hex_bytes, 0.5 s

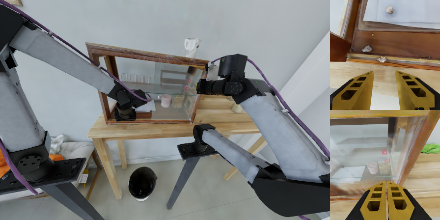R 202 125 484, -14 29 95, 99 0 15, 0. L -182 352 435, -21 82 53, 96 6 28, 40. Camera 409, 7 52 85, 99 -13 0

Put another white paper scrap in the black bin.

800800800800800800FFF84D70092180A7EA7FA92E
